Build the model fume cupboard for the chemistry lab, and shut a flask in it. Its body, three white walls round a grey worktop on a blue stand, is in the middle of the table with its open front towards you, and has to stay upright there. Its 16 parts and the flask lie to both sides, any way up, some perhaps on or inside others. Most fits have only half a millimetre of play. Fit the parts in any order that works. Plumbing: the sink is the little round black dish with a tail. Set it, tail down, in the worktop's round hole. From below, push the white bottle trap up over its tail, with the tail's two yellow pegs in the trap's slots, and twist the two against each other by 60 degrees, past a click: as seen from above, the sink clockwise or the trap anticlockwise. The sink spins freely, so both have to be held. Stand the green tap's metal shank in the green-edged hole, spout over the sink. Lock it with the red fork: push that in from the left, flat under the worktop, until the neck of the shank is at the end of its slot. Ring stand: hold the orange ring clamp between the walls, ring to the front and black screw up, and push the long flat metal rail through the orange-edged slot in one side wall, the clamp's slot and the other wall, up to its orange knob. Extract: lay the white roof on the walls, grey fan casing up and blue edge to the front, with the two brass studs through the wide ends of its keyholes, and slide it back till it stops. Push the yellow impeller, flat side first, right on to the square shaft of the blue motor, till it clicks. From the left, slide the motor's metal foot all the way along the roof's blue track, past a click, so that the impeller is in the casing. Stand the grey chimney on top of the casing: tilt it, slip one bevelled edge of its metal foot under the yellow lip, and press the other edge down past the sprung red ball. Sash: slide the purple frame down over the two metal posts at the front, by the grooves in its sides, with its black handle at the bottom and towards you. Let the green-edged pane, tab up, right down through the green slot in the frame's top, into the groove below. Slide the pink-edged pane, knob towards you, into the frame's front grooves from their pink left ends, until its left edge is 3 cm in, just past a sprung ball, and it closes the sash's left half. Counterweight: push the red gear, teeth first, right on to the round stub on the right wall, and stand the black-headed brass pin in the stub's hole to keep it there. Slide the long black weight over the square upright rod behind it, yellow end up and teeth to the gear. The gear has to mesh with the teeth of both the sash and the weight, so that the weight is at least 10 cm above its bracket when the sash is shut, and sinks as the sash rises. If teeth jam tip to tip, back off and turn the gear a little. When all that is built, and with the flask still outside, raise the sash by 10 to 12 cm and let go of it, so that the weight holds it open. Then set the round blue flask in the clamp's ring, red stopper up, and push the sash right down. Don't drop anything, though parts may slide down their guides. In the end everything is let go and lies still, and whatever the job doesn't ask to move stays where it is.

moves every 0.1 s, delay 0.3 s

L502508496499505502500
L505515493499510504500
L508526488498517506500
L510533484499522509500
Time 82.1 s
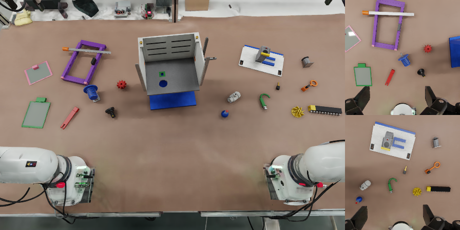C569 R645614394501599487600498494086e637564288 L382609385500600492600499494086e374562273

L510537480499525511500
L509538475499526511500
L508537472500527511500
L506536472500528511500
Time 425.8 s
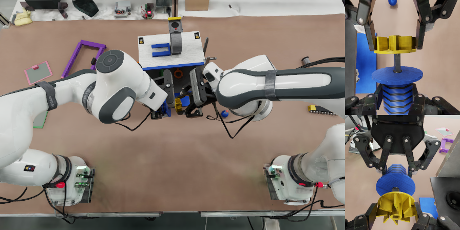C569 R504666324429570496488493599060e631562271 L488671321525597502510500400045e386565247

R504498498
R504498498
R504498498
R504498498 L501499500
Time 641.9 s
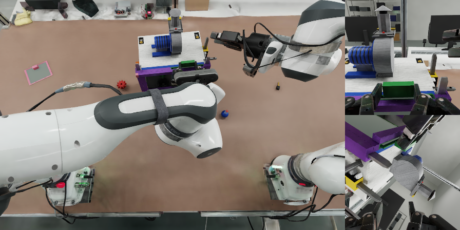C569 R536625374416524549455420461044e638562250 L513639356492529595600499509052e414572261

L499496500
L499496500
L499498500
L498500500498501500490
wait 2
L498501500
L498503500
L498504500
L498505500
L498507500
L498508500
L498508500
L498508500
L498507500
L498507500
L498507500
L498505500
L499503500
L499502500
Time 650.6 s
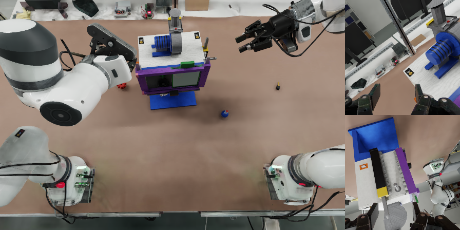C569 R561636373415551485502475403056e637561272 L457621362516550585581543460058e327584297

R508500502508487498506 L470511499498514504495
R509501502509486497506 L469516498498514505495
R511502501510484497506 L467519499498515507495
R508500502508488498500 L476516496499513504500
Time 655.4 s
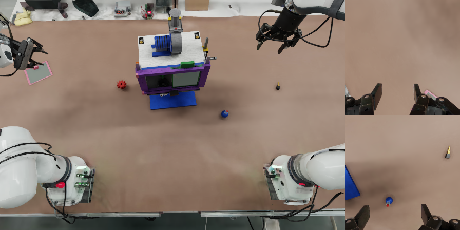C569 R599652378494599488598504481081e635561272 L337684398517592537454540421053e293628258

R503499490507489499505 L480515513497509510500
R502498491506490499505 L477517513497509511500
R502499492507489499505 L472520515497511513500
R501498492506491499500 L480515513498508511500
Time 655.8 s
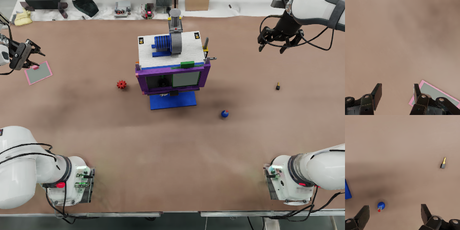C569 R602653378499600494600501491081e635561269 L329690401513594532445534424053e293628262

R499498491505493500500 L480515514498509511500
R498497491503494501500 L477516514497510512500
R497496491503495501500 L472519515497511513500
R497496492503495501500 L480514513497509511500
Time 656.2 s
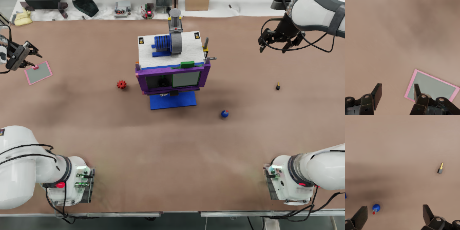C569 R603654378501600497600499496086e636561267 L320695403509595530437528428053e293628265

R497496492503496501500 L479515514497509511500
R497496492502497501500 L477516514497510512500
R499497494 L472519515497511513500
R500498497 L480514513497509511500
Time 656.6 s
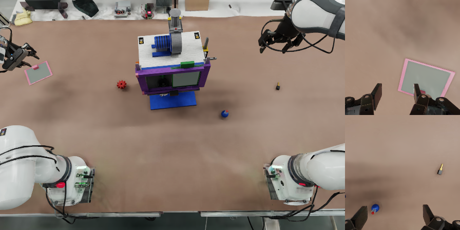C569 R603654377501600499600499499086e637561265 L309702407503596527428521434053e293629270

L482513513497508510500
R500502502 L485511512497508510500
R500502503 L485511512498508509500
R500502503 L488510511498508509500
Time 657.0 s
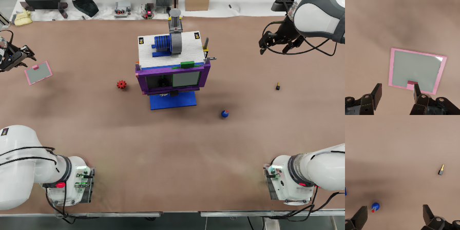C569 R603652375500600500600500501086e638561263 L300707410497597525422513439053e293629274

R500501503 L491508510498507508500
R500501503 L496506509498506507500
R499501503 L499505508499505506500
R499501503 L501504508499505506500
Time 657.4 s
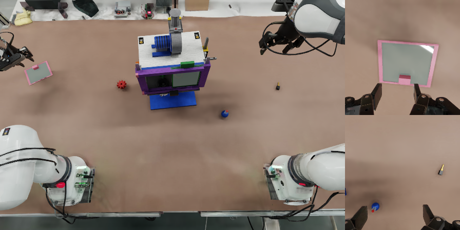C569 R603652375500600500600500501086e638561262 L293711412493597523418508444053e293630277

R499501503 L501504507499504505500
R499501503 L502504507499504505500
R499501503 L502504507499504505500
R499500503 L505503507499504505500
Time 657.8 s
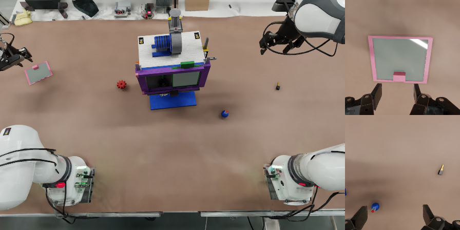C569 R603653375500600500600500500086e638561262 L289713413491597523416504447053e294630279

R499499502 L508502506499503504500
R499499502 L510500506499503503500
L510499505500503503500
L510499504500502503500
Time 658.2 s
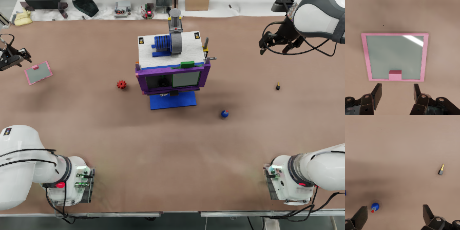C569 R603653376500600500600500500086e637561263 L287714414489597522415502448053e294631280

L511500504500502503500
L511500503500502503500
L509500501
L506499499
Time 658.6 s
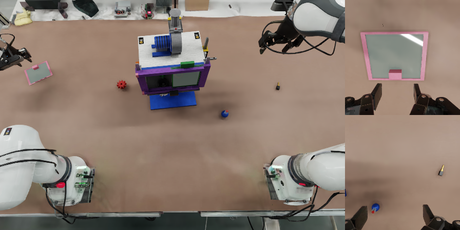C569 R603653376500600500600500500086e637561264 L287714414489597522414502449053e294631281

L502499497
L500499497
L499500498
hold
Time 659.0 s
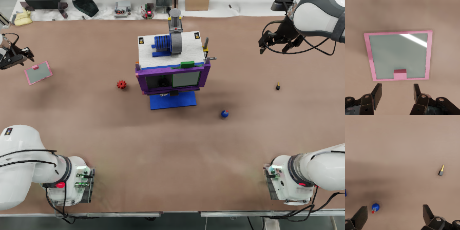C569 R603653376500600500600500500086e637561264 L290714415487597522413499451053e294629283

hold
hold
hold
hold
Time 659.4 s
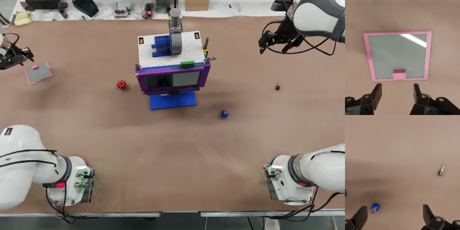C569 R603653376500600500600500500086e637561264 L289714415486597522413499450053e295629282

hold
L502499501
L502499501
L501499501
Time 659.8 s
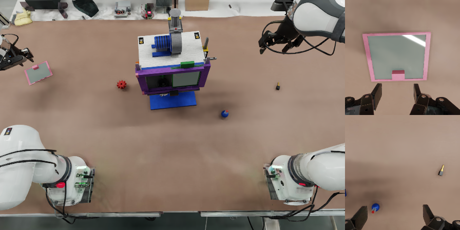C569 R603653376500600500600500500086e637561264 L289714415486597522413499450053e294629282

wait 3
L499512503
L498523505
L499523505
L501528509
L502528512
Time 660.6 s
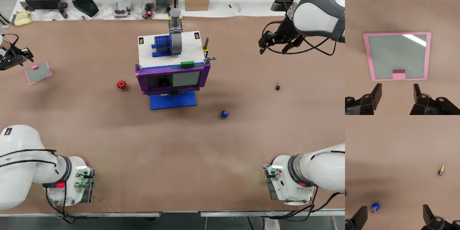C569 R603653376500600500600500500086e637561264 L289714415486596522413499450053e294629282

L501528514
L500527515
L499521514
L498518514
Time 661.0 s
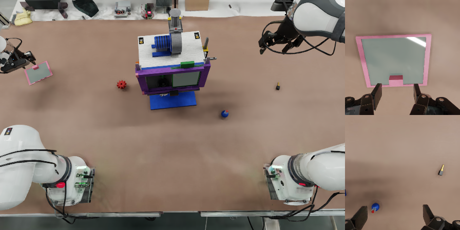C569 R603653376500600500600500500086e637561264 L289720414485596522413498450053e294631282

L498516513
L497517512
L498518512
L498518512e503509515
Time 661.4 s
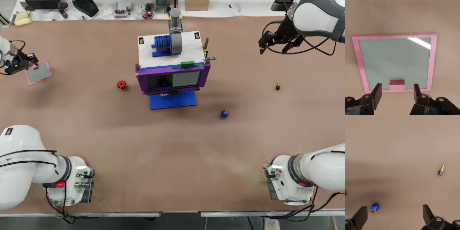C569 R603653376500600500600500500086e637561264 L289724415486596522413499450053e294633284

L499518512e503508515
L499514512
L499511510
L499507509
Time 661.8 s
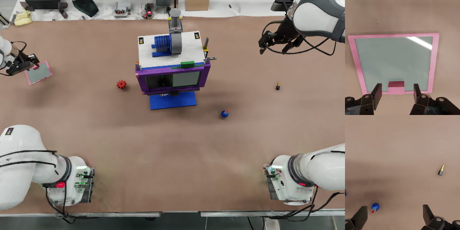C569 R603653376500600500600500500086e637561264 L288727416486596523413499450053e294634285

L499506509
L499506508
L499506508
L500506507
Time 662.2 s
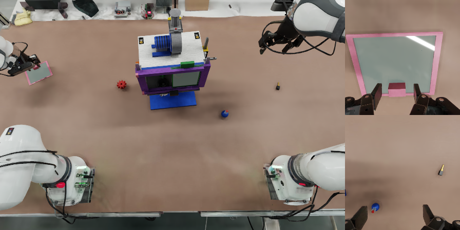C569 R603653376500600500600500500086e637561264 L288728416486596523413499450053e294635286

L501506506
L502504503
L502502501
L502501499
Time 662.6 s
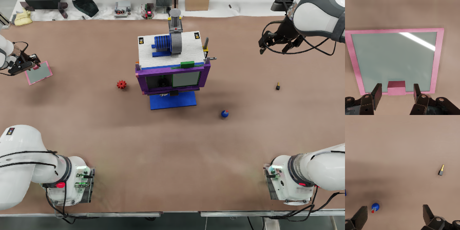C569 R603653376500600500600500500086e637561264 L287729418485596522414498450053e295635287

L501500498
L501499498
L501498498
L501498498
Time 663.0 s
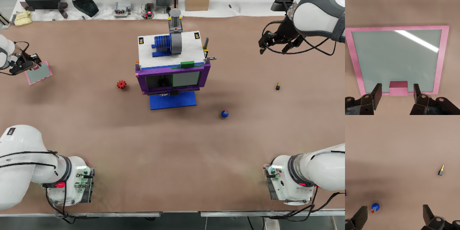C569 R603653376500600500600500500086e637561264 L288730419486596522414499449053e295636288

L500498498
L500498498
L500498498
L500498498
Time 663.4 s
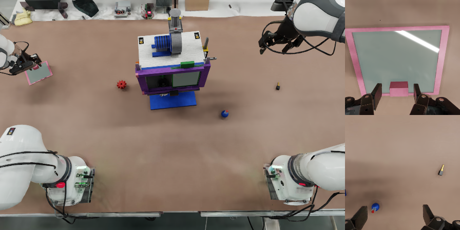C569 R603653376500600500600500500086e637561264 L288730419487597522413500450053e295636288

L501499498
L501499498
L502500498500500500460
L502500498500500500460
L502500498500500500460
L502500499500500500466
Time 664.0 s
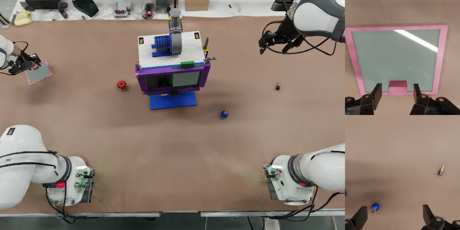C569 R603653376500600500600500500086e637561264 L287730419487597523414500450052e295636288

L501500499500500500470
L501500499500500500470
L500500499500500500470
hold
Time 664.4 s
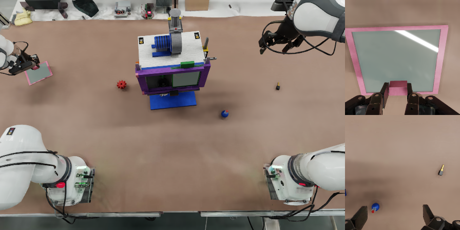C569 R603653376500600500600500500086e637561264 L288730419487597523413500450030e295636288

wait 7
L500488500
L501476499499500501490
L509468492495498507490
L515464484490497513490
L521464475486495520490
L523463471484494526490
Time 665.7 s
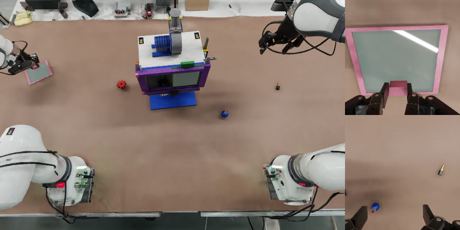C569 R603653376500600500600500500086e637561264 L289727419488596523413501450030e295634288

L521460471489492531490
L517458473494492534490
L511458477502492535490
L507460478509492534490
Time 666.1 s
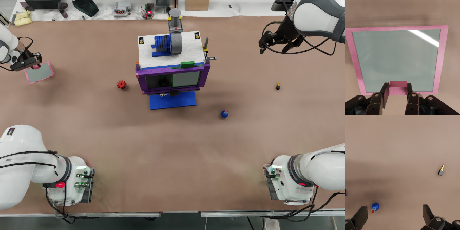C569 R603653376500600500600500500086e637561263 L299720411476596510416484448030e297625289

L505463480514493531490
L506464480517494529490
L511464479519494527490
L515462478521495525490
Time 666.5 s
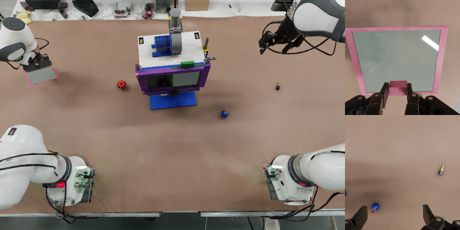C569 R603653376500600500600500500086e637561263 L306713406453588510426467442030e302613292

L521462478523496522490
L525462480524497519490e531452494
L519465485521498516490e529457495
L519466486521499513490
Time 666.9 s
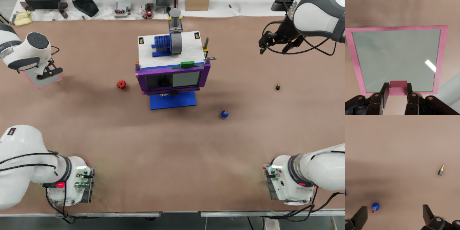C569 R603653376500600500600500500086e637561263 L315707398435573521438465430030e306603290

L521466488522499512490
L521467490521499511490
L525468490522500510490
L528468491523500510490
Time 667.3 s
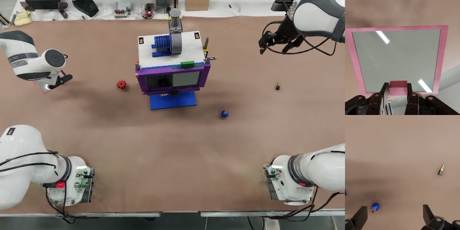C569 R603653376500600500600500500086e637561263 L325703392429563532442474423030e310597289

L527468493523501509490e530469505
L529468493524501508490e533469507
L532467494525502508490
L530467497524502508490
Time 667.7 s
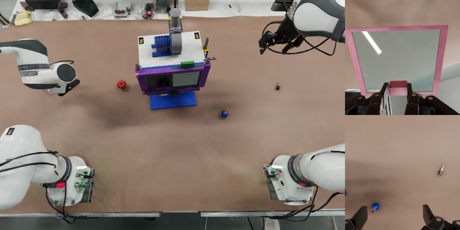C569 R603653376500600500600500500086e637561263 L333700386427556539444484419030e313593288

L535467497525503506490
L538468498527503504490
L535469501525503504490e538474519
L537469500526504502490e539474518
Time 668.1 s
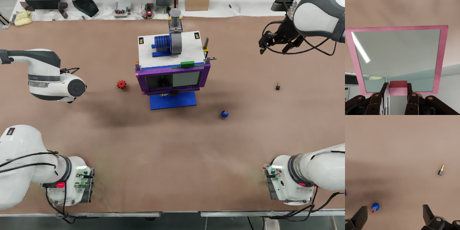C569 R603653376500600500600500500086e637561263 L344695378426547548445499416030e317589290

L539469500527504500490
L534470502524504500490
L536471499524504498490
L539471497525504496490
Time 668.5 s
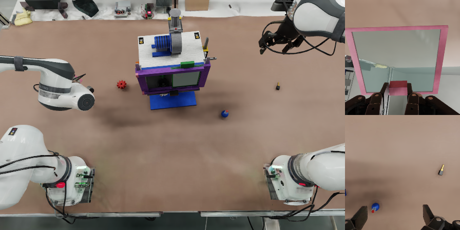C569 R603653376500600500600500500086e637561263 L355692373428539557445517418030e321587294

L533474498522503497490e541477514
L537474496523503496490e547476517
L540473496524503495490
L535473499522503496490
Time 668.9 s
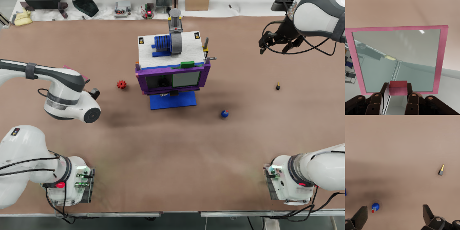C569 R603653376500600500600500500086e637561263 L364688370431533565444533424030e325585297

L540471498524504495490
L542471496525504494490e564474514
L537473498522504495490e561474509
L542471497523505494490
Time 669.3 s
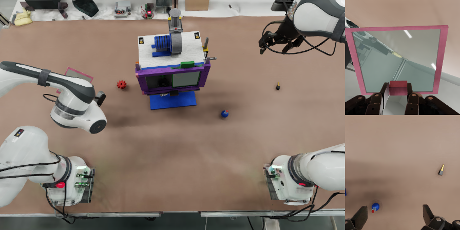C569 R603653376500600500600500500086e637561263 L374685364435527571446550432030e334583304

L545468497525505492490
L539470499522504493490
L544470498522505490490
L548469498523505487490
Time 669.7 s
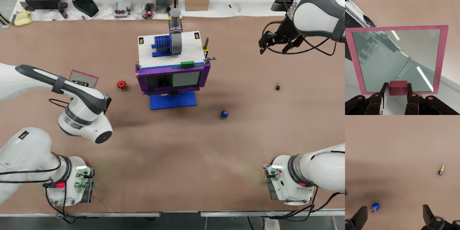C569 R603653376500600500600500500086e637561263 L382683360438522575450562440030e343581308

L541472500520504489490e551480489
L546471498520505487490e551480486
L549469496521505485490
L542470499519504487490
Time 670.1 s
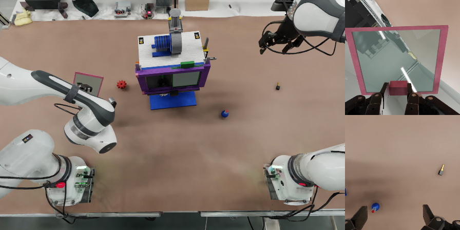C569 R603653376500600500600500500086e637561263 L392680355444517581456577454030e355578311

L547469496519505486490
L550469493520506484490
L543472495518505486490
L548470493519505485490e549480468
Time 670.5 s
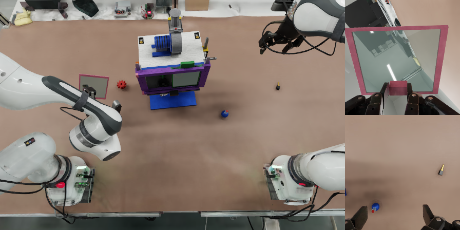C569 R603653376500600500600500500086e637561263 L400677352449515585464586463030e362576311

L551469491520506483490e553478460
L544470494518504486490
L549469492519505485490
L550471491519505484490
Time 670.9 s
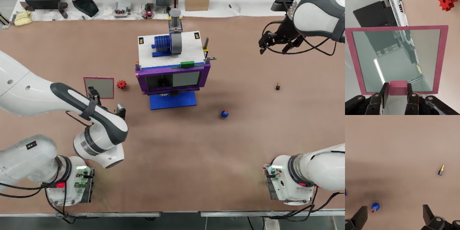C569 R603653376500600500600500500086e637561263 L409674347455512588477594475030e372574308

L545474493517505485490
L545475495516504487490
L543476498514503488490
L540477499513502489490
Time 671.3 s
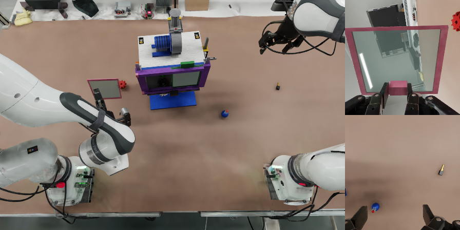C569 R603653376500600500600500500086e637561263 L417671344460508591487598485030e380571303

L537476500511502490490
L534477501510501492490
L531479502508501494490
L528482503507500494490
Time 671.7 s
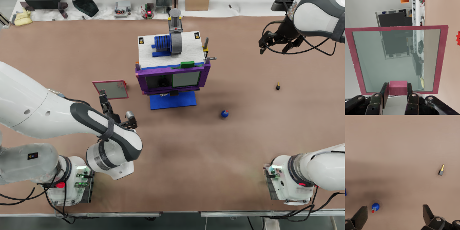C569 R603653376500600500600500500086e637561263 L424670342463505593494600492030e388569296

L528482502506501494490
L528482502506501494490
L528482502506501494490e510499489
L526482502506501495490
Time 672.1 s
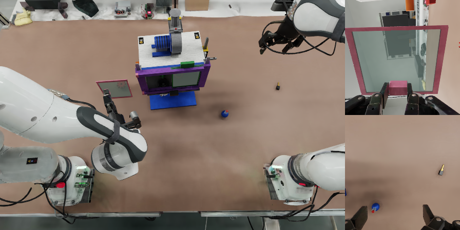C569 R603653376500600500600500500086e637561263 L429669342463503593495600495030e393569293

L523482501506501495490
L520482501505501495490
L519483501505501495490
L518483501505501495490
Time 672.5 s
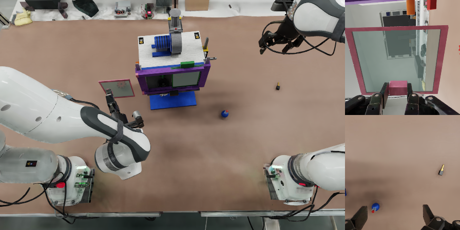C569 R603653376500600500600500500086e637561263 L431669342463502593496600496030e394569293

L518483501505501495490
L516484501505501496490
L511488501504501498490
L506492501503501499490
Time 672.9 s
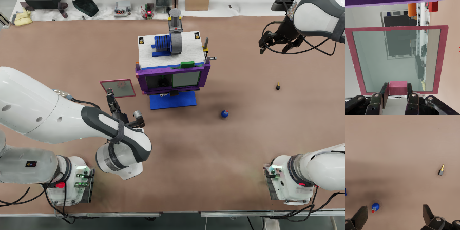C569 R603653376500600500600500500086e637561263 L432668342463502593497600496030e395569292

L501495501
L498497501
L498500501
L498502500
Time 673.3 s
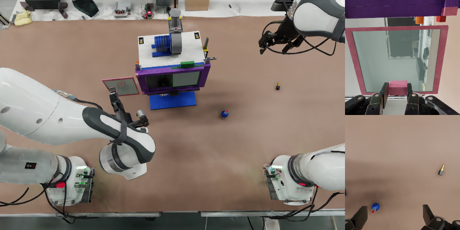C569 R603653376500600500600500500086e637561263 L437665342464500593500600500030e395569291

L498504500
L498504500
L498504500
L499503500
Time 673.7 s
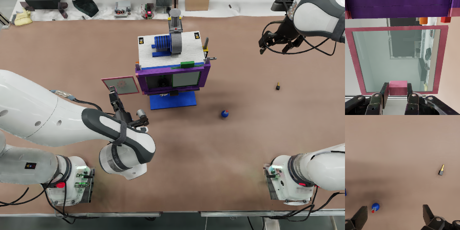C569 R603653376500600500600500500086e637561263 L436664343464499593500600501030e395568290

L499502500
hold
hold
hold
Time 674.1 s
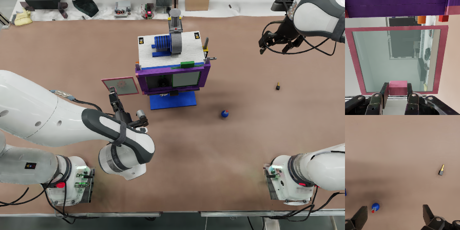C569 R603653376500600500600500500086e637561263 L436664342464500593500600500030e395568290

L503500501
L506500502
L509500503
L510500503
L511499502
L510500501
L509500500
L509500501
